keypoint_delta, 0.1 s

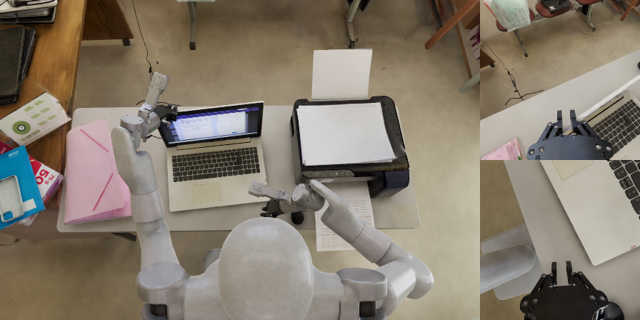R 80 1265 252, -47 88 1, 28 14 95, 16. L -237 1052 560, 26 70 67, 93 0 -37, 14. Camera 1328, -1 94 34, 100 1 0

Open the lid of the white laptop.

R483495508523509491512506485 L496509449517494496511494505
